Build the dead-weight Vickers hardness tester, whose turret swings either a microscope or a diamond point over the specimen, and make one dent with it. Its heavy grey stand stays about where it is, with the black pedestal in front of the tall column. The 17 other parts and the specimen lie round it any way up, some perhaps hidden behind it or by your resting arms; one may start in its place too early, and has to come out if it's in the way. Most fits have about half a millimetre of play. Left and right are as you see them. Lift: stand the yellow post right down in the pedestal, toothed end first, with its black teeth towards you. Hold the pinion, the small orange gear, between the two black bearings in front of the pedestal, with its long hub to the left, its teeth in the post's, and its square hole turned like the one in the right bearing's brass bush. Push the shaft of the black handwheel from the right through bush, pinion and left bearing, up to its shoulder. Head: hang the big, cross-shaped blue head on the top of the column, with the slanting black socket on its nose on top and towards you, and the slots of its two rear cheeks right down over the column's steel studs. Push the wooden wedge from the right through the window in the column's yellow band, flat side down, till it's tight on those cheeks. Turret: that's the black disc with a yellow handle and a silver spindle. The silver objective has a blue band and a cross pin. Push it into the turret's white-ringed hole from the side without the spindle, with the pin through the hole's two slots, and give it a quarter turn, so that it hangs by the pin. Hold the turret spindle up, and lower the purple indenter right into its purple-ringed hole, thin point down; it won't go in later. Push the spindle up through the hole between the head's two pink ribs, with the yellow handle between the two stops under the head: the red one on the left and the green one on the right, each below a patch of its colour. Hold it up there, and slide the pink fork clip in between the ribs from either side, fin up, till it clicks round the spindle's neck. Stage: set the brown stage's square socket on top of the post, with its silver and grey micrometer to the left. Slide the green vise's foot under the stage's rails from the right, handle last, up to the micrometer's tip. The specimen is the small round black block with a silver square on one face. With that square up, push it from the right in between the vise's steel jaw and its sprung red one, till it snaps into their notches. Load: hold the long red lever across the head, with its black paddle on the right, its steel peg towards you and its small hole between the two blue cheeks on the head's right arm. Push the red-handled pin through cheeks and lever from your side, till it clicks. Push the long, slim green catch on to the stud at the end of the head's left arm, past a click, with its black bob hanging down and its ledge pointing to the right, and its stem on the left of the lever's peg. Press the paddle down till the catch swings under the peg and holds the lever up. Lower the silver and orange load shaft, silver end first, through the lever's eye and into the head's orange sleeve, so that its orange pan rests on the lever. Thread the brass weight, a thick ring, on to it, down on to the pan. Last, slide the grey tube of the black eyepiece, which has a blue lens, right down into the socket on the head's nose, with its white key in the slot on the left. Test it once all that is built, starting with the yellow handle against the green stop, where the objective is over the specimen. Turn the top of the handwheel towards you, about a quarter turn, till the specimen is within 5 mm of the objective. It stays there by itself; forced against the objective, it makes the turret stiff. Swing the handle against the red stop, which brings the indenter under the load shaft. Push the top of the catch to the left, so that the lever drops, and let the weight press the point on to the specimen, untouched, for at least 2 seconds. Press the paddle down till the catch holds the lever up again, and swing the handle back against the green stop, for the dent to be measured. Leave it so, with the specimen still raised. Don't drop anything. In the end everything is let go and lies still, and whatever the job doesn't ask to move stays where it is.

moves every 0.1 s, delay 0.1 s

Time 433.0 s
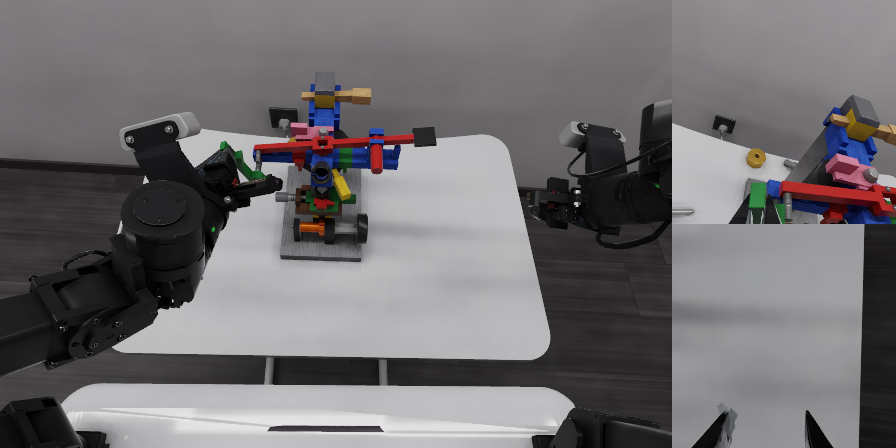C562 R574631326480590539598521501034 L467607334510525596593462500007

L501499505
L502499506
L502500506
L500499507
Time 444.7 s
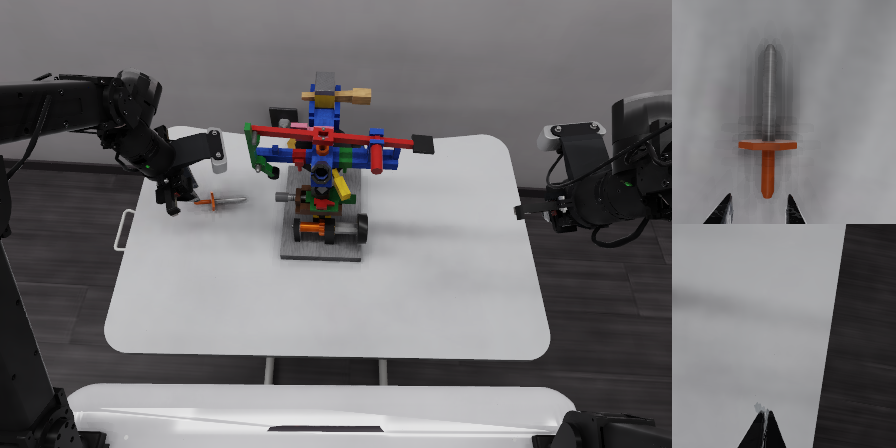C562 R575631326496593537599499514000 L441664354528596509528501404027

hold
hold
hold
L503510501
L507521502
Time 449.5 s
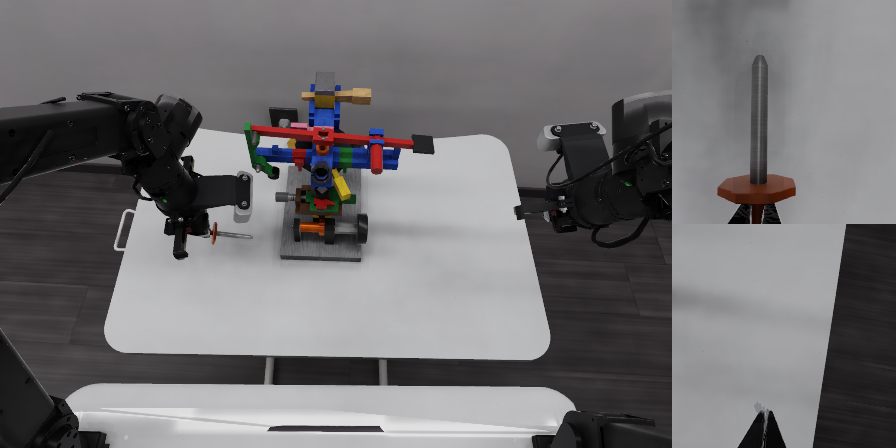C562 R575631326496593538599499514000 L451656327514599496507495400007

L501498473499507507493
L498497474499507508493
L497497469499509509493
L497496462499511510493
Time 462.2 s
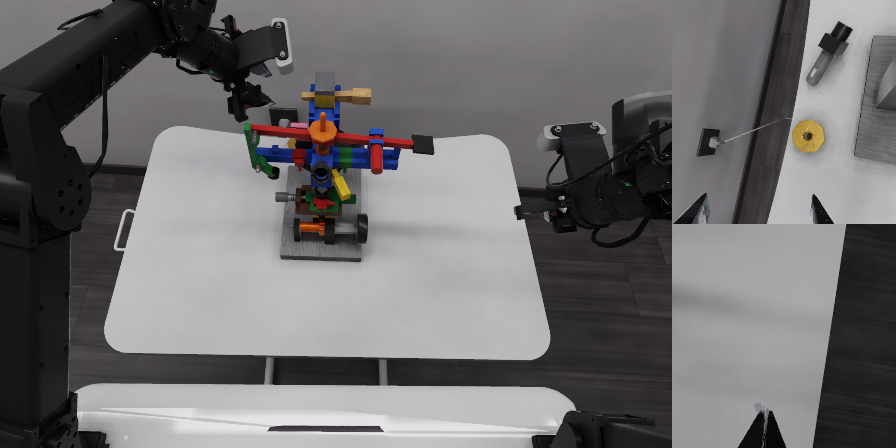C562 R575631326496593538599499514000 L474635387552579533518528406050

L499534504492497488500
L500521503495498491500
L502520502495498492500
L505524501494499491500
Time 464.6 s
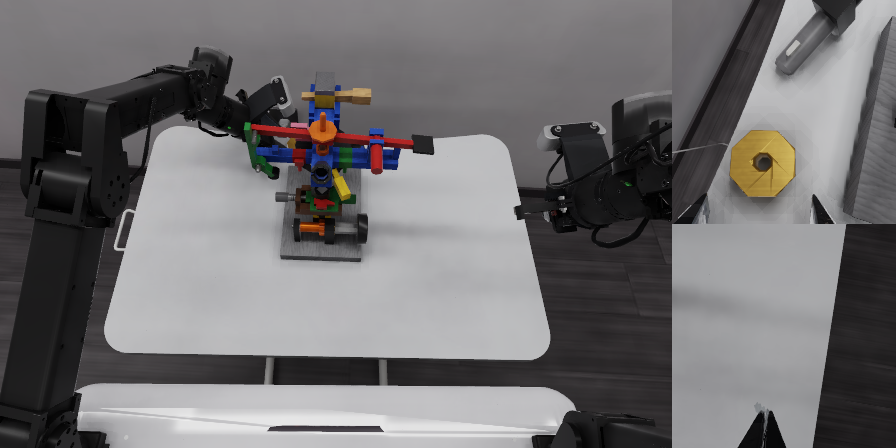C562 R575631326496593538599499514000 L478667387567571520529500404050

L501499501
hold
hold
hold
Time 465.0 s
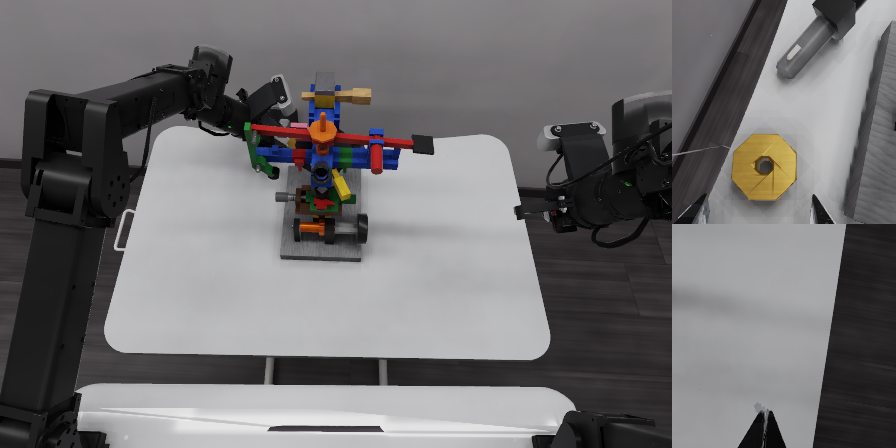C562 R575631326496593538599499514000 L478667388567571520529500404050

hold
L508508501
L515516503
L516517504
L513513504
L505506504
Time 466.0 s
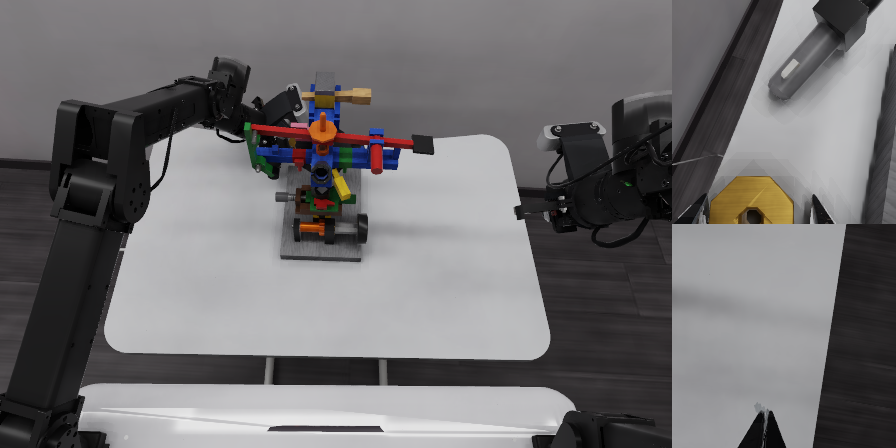C562 R575631326496593538599499514000 L485673389569570519528499404050

L498501502
L499501501
L499501501500500500460
L500500500500500500460
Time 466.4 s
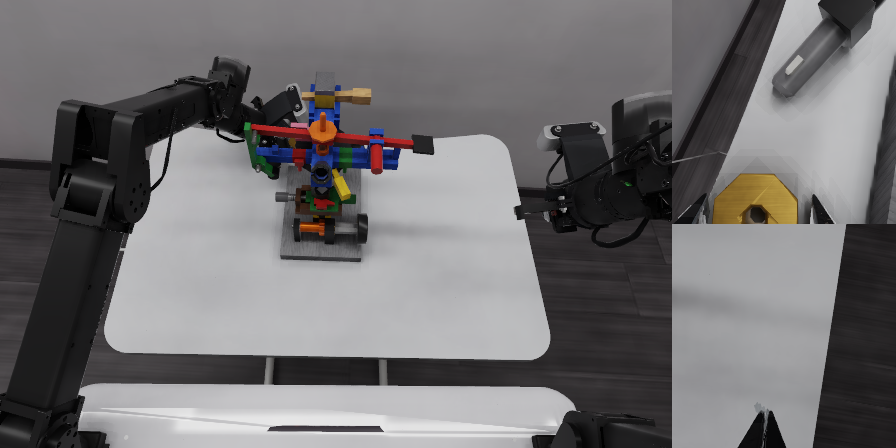C562 R575631326496593538599499514000 L484673389568571520529500404038

L500500500500500500462
L500500499500500500463
L500500499500500500463
hold
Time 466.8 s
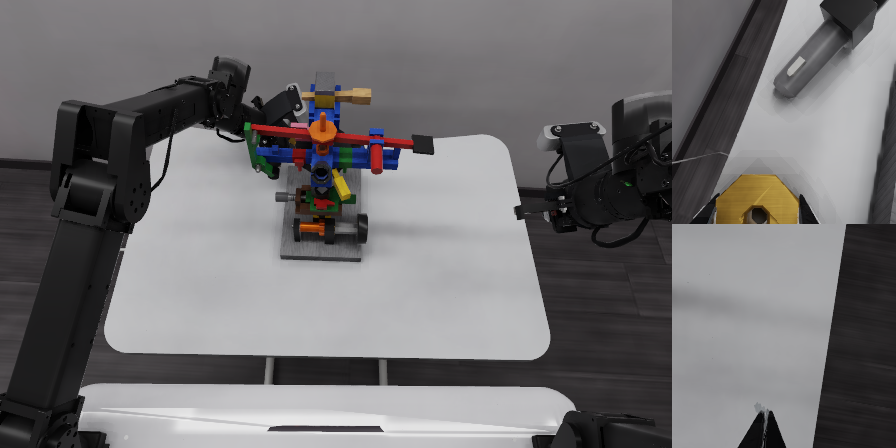C562 R575631326496593538599499514000 L484673389568571520529500404038

hold
hold
L499489499
L498478499
L498468499
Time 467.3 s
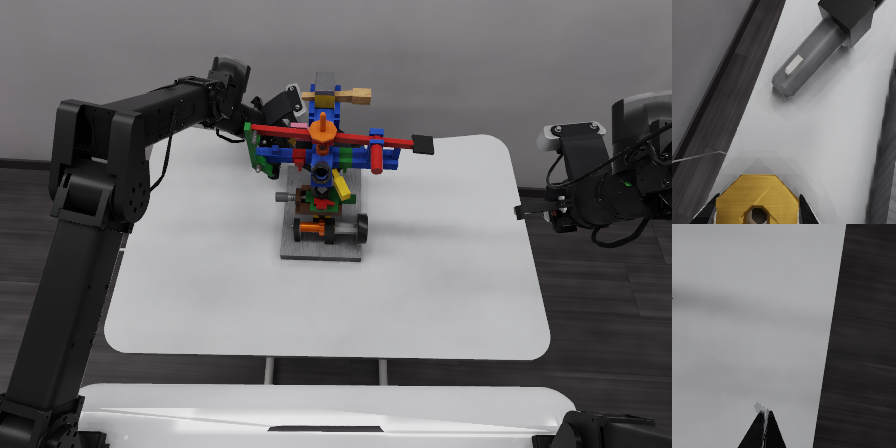C562 R575631326496593538599499514000 L484673388566572519529498404038

L499460502
L500468504503501498490
L501481504502501498490
L501490503
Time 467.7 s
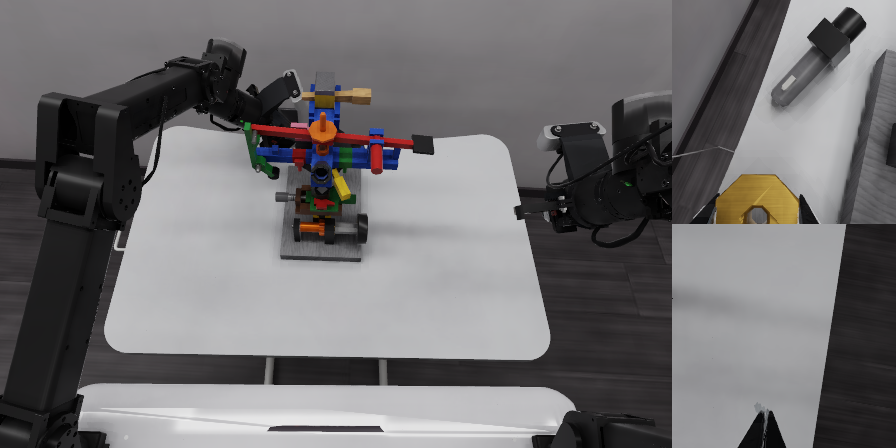C562 R575631326496593538599499514000 L483665388566573519530498405038

L502491503
L502492503502501498490
L502493503502501498490
L502494502
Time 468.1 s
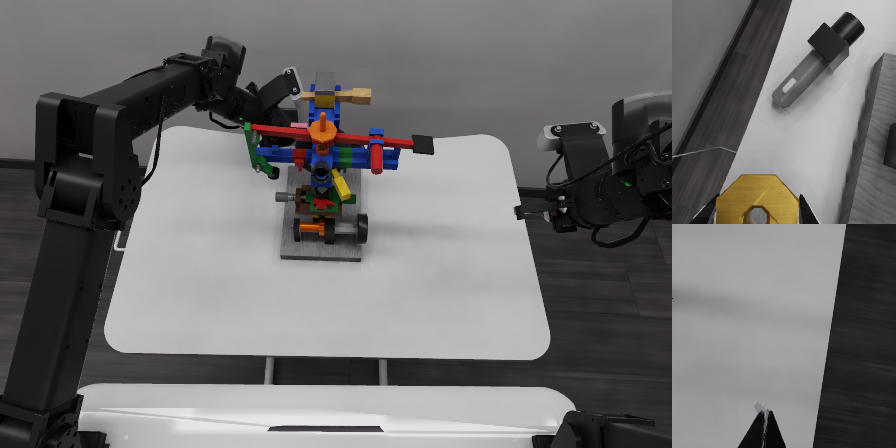C562 R575631326496593538599499514000 L483664388566573519530498404038

L502495502
L502496501
L501497501
L501498501
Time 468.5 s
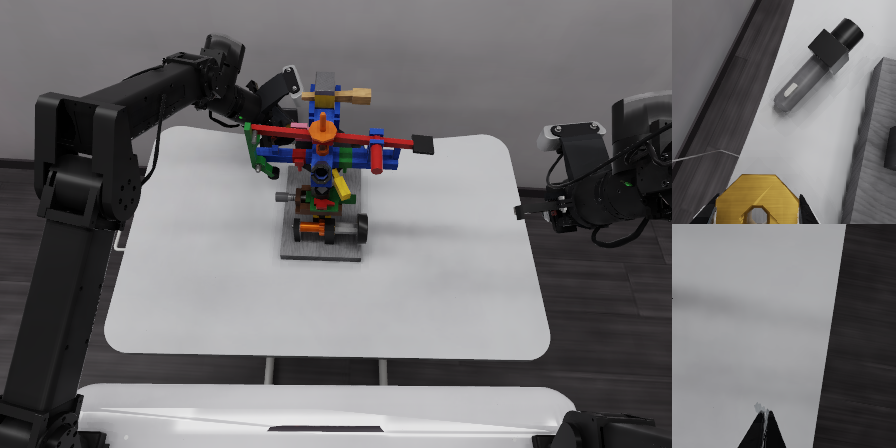C562 R575631326496593538599499514000 L483663389567571520529499404038

hold
hold
hold
hold
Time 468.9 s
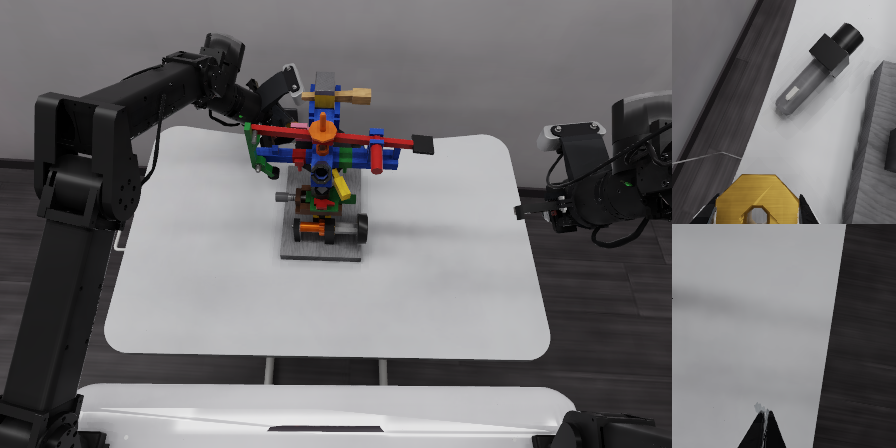C562 R575631326496593538599499514000 L483662389567571520529499404038

L497478496498497500490
L494456493496494501490
L493439489495493501490
L492437488496492502490
L492445482494492503490
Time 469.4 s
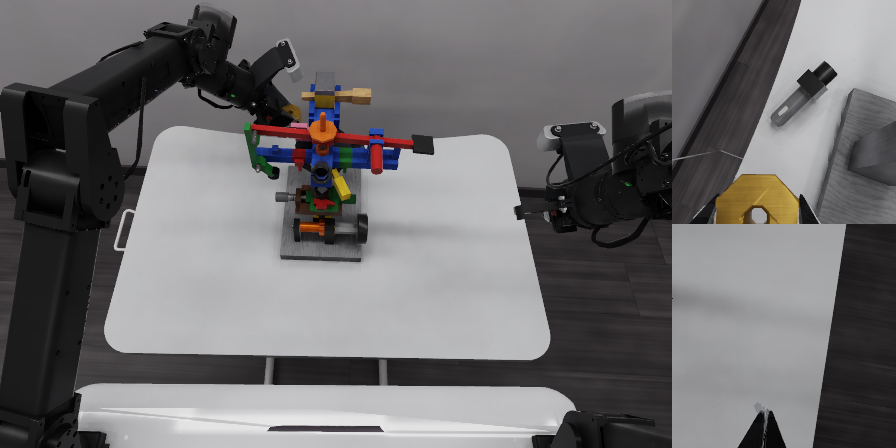C562 R575631326496593538599499514000 L482646387567571521533496406038

L494449479493491503490
L496449475494492503490
L498447474495493503490
L501449470495493503490
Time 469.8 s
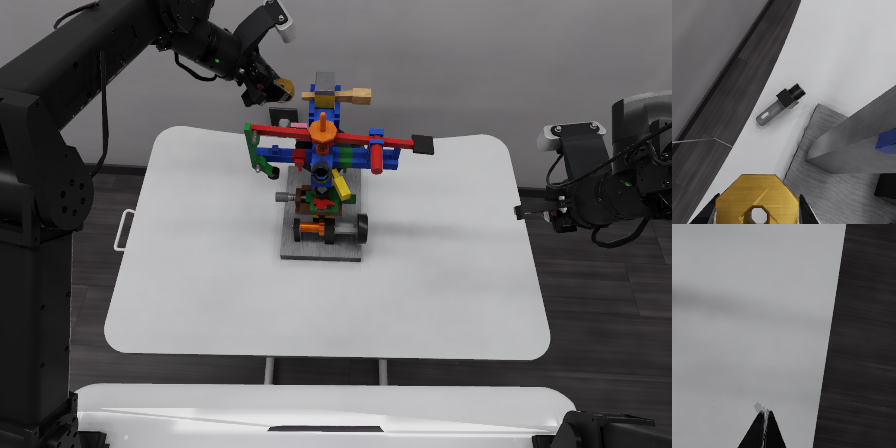C562 R575631326496593538599499514000 L481622378564573523542492410038

L502452468495494503490
L504455465496494503490
L506457464497495503490
L509459462499496503490
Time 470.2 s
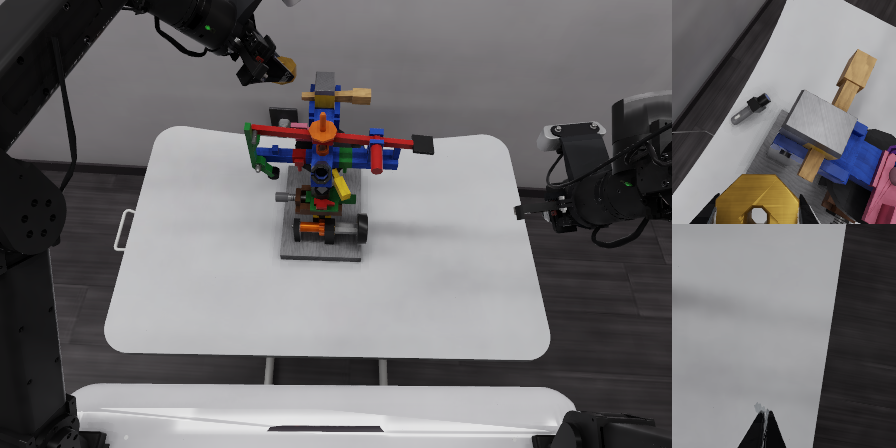C562 R575631326496593538599499514000 L483605368562575523546489412038

L511462461500497503490
L515466459502499502490
L519470459503501501490
L519490469505502500490
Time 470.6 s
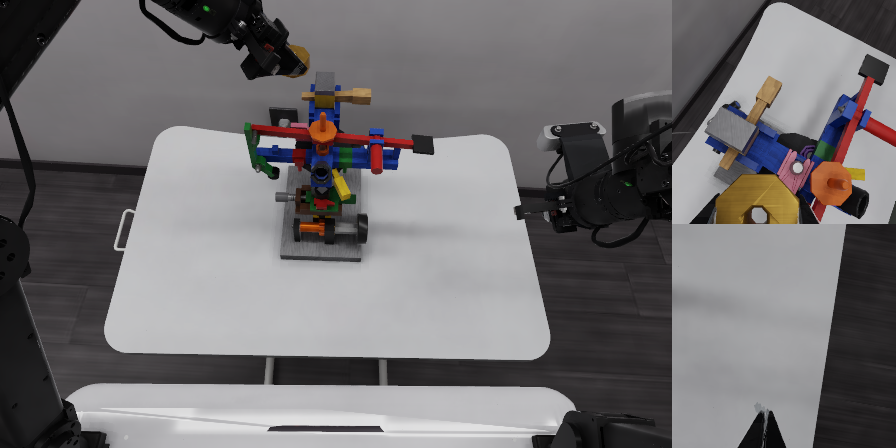C562 R575631326496593538599499514000 L491587350563574525544492411038

L516507481506502500490
L512514493507501500490
L511510498507500500490
L508504500506500499490
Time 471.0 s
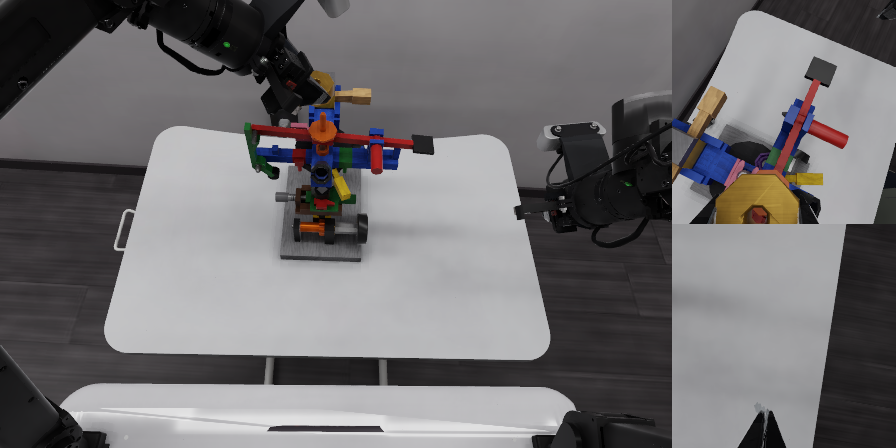C562 R575631326496593538599499514000 L497591342565572525539496408038

L504505503504499500490
L500508505503498501490
L499510504502498501490
L499509504502498501490
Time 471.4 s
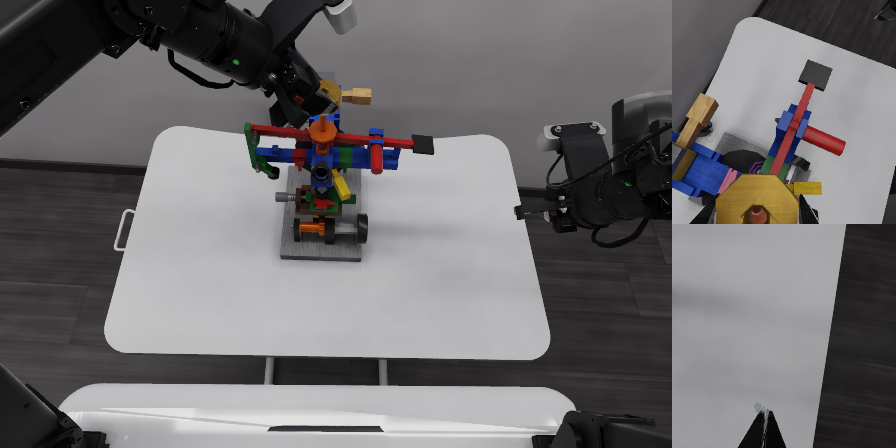C562 R575631326496593538599499514000 L498593341566571525539497408038

L499507505502498501490
L499507505502498501490
L499506504502498501490
L499503504502498501490
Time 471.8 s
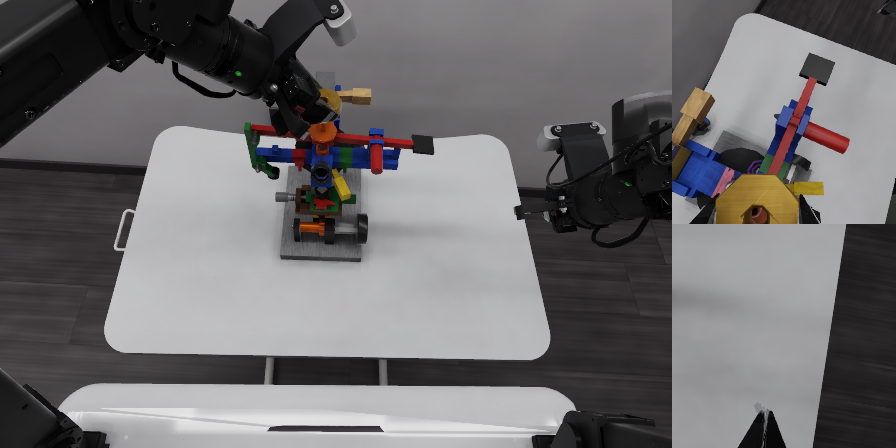C562 R575631326496593538599499514000 L498596341566571525539497408038

L499501505502498501490
L499500505502498501490
L499501504
L499501504
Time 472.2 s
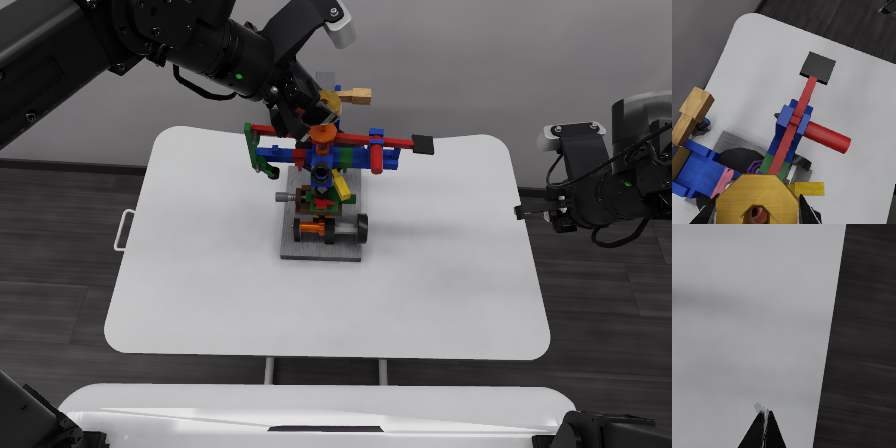C562 R575631326496593538599499514000 L498596342566571526539498408038

L499501503
L499500502
hold
hold
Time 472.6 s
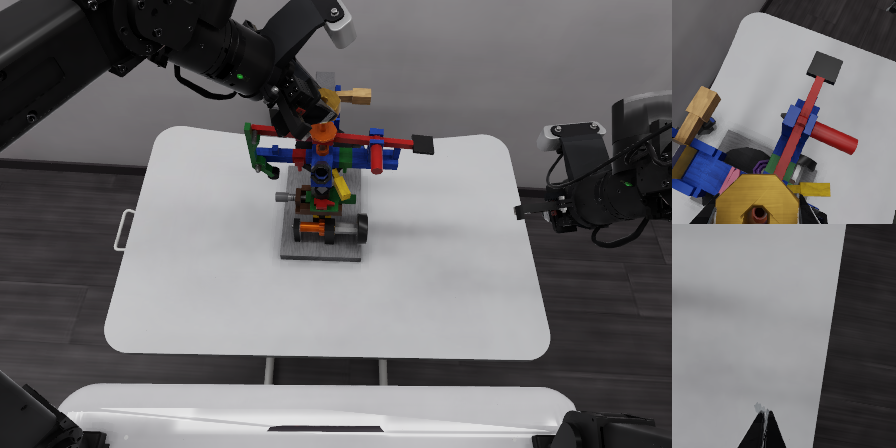C562 R575631326496593538599499514000 L498596342565571528540499408038

hold
L500501500
L500502500499499500490
L500503500
L500504500
L500505500
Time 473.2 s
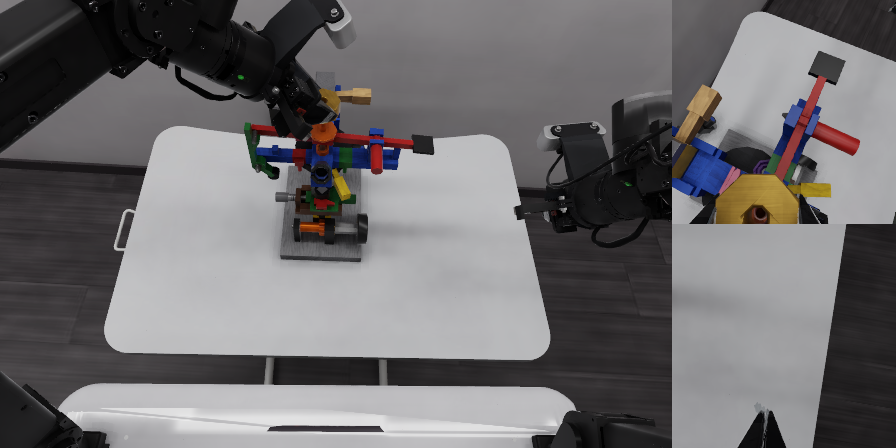C562 R575631326496593538599499514000 L498597343565571528541498409038

L500506500
L500508500
L500510500
L500510501
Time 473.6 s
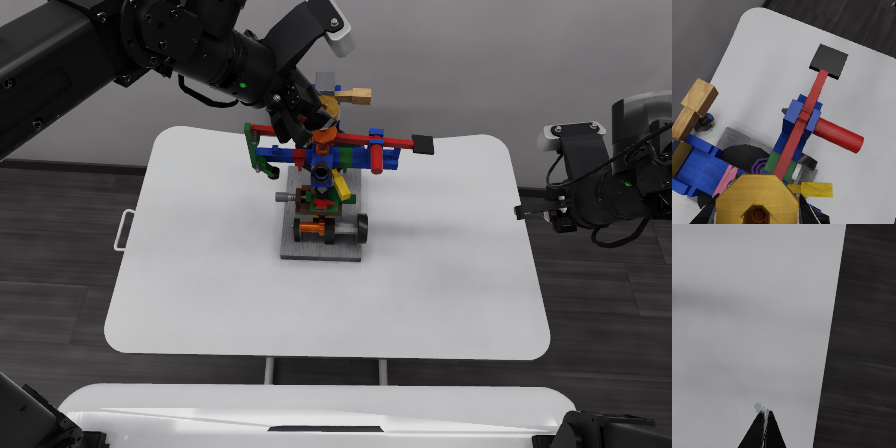C562 R575631326496593538599499514000 L498600342564571528541498409038

L500506501
L500505501
L500506501
L500507500
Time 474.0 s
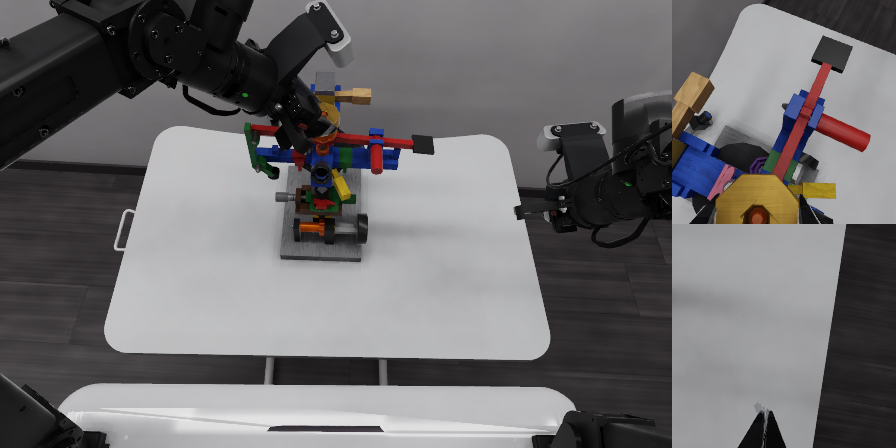C562 R575631326496593538599499514000 L498602343564571528541498409038

L499507500
L499505501
L500503501
hold
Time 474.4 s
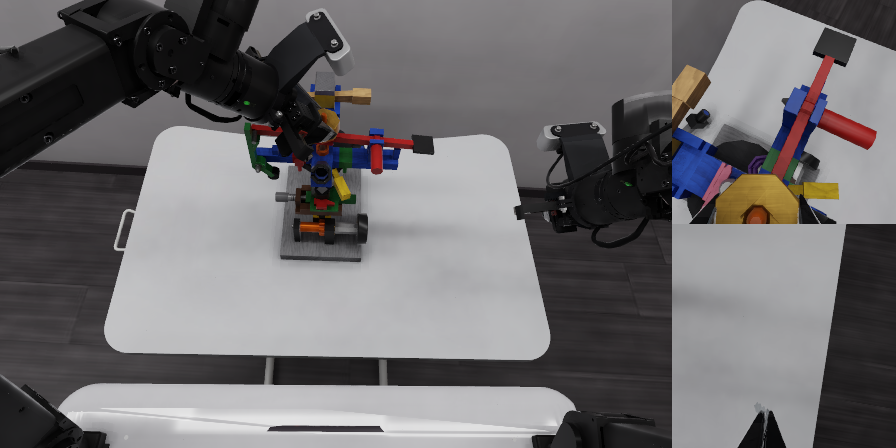C562 R575631326496593538599499514000 L498604343565571528541498409038

hold
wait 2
R490506510503496502514 L499501500500500500522
R481512521506492504508 L499501500500500500522
R476514527507490505505 L499501500500500500519
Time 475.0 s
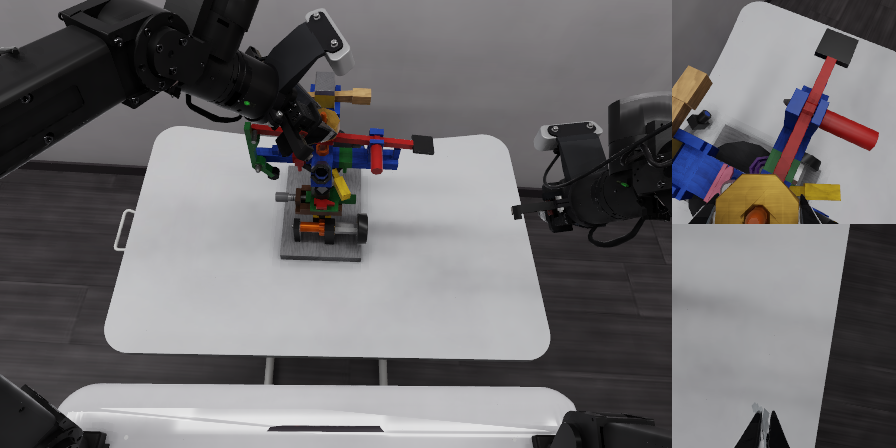C562 R572634329492592539598501518009 L498604343565570529541499409055

R475513528509490506500 L497500497
R473513528509489506505 L494497496
R473512526509489505505 L493495495
R472512527509489505510 L491494495
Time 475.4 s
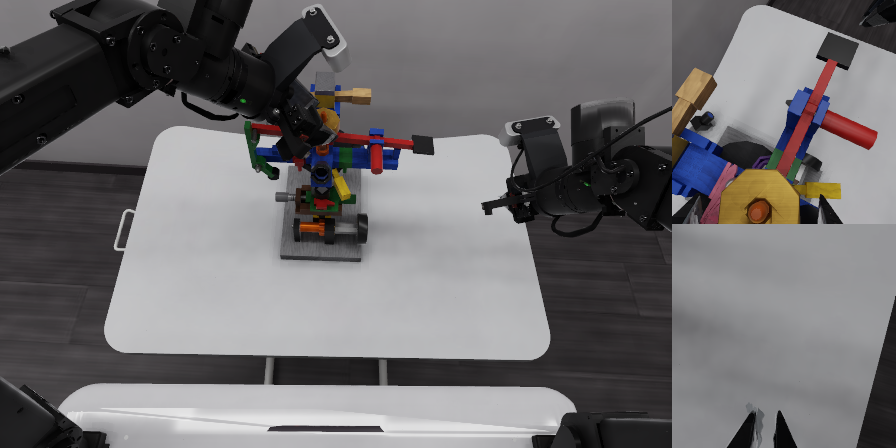C562 R564639337482588545596505528009 L497603343565570529542499409058

R471512527509489505507 L491493494
R472512525508489506500 L491492494
R472511526509489506507 L491492494
R471511526509488506507 L490492494
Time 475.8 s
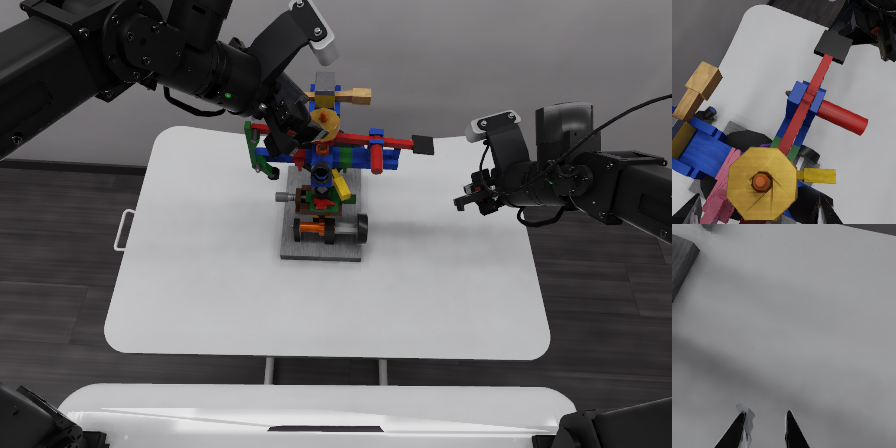C562 R553645347470581550590508542020 L493599341565570529542499409058

R471510526509488505500 L490493494
R472508527509489505506 L479497494498499502500
R472507527509489506506 L468501494498497502500
R472507527509489506500 L461504493498496503500
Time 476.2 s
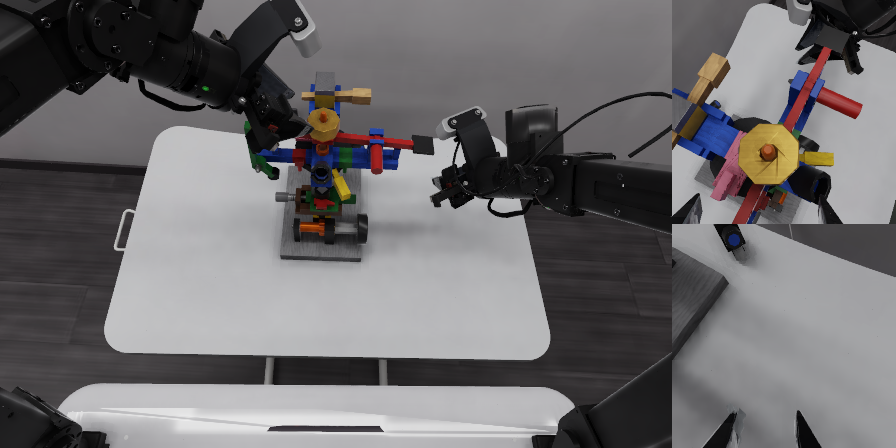C562 R543651355458575551583509555028 L486597340564571530544499410058

R473507525509488506507 L462511493497495503500
R475507525509489506507 L464516494497495502500
R475507524509489506500 L464520495497494502500
R482503516507492504500 L477513497498496501500
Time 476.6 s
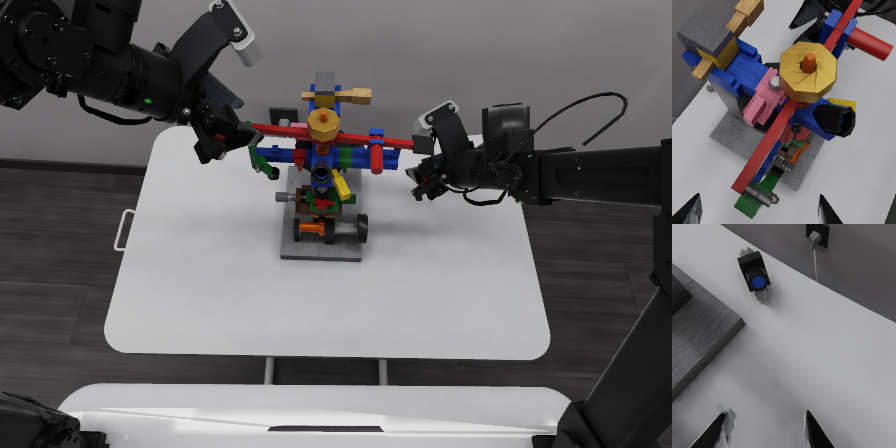C562 R534656364447567552575509565035 L471601338559573533551497414058

R483502515507492504500 L479513497499496501500
R481504519508491505500 L474517496498495501500
R478508521509489506500 L466521495498493501500
R484504513507492504500 L478513497499496501500
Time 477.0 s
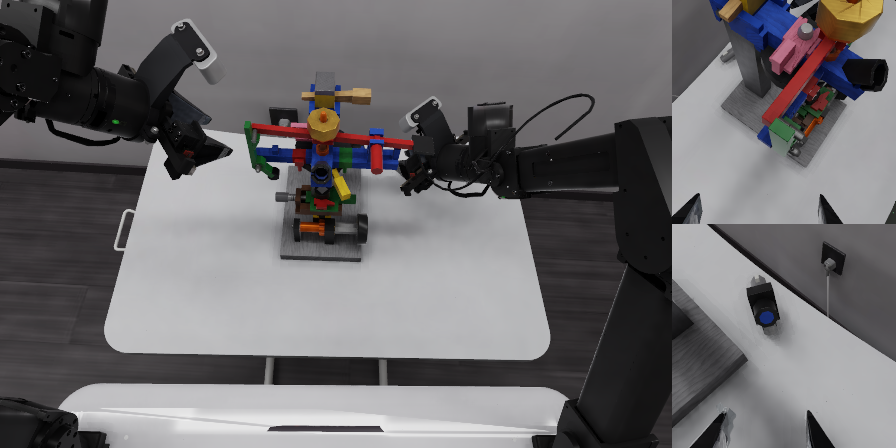C562 R528659371439561551568508573035 L461607337556574537558496419058

R485503513507492504500 L479513496499496501500
R482504516508491505500 L474517494498494500500
R479508518509489506500 L467522492497492501500
R485504511507492504500 L479514495498495501500
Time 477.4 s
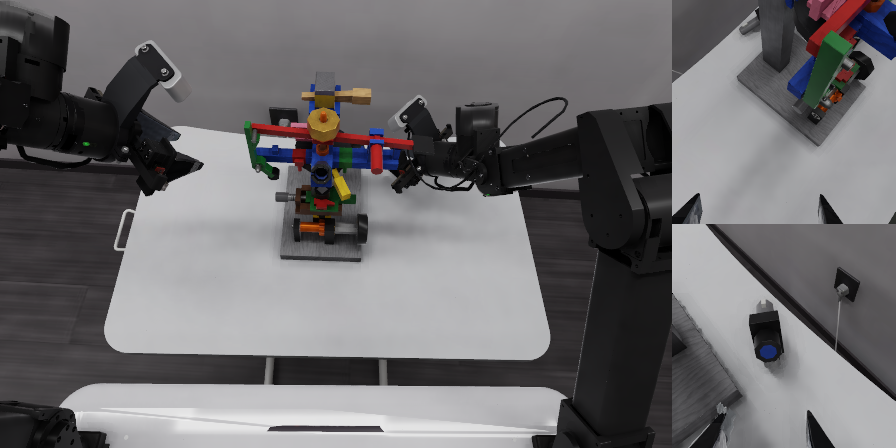C562 R523662375432555549562506579035 L453611335553575540564496423058

R485503511506493503500 L480514495499496500500
R481504514507493504500 L474517493499494500500
R477509515507492504500 L467521492498492501500
R484506508505494503500 L479514494498495501500
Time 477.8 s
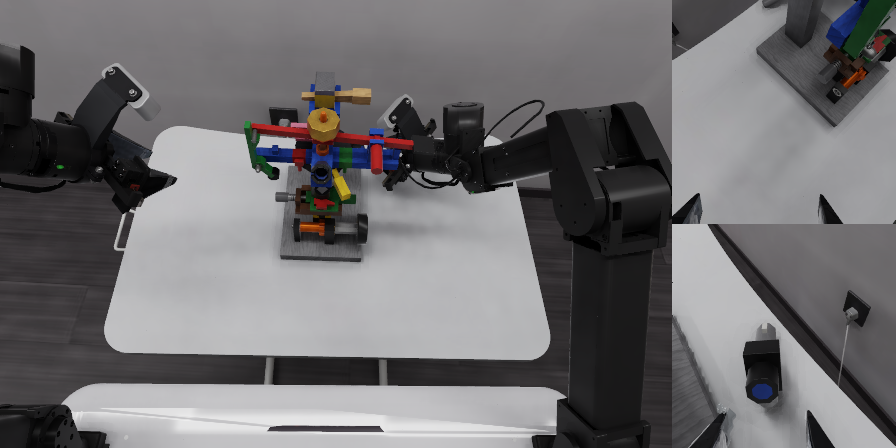C562 R517666381426548547554502584035 L441618333548576544572495431058

R492499504503497502500 L479514494498495500500
R497496502502498501500 L474517493498493500500
R498496501 L469520492498492501500
R499498500 L479514494498495501500
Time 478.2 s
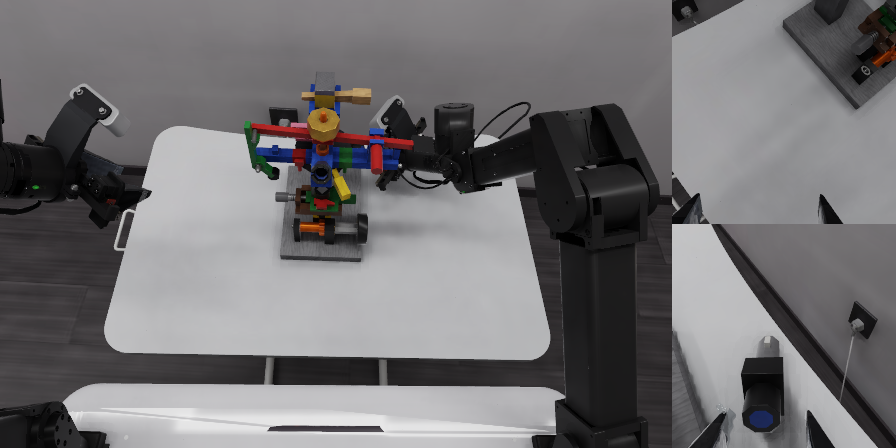C562 R515667382424546546552501585035 L431623331543577547578495438058

L484512494499496500500
L485511494498496500500
L485511494498496500500
L488510495498498500500
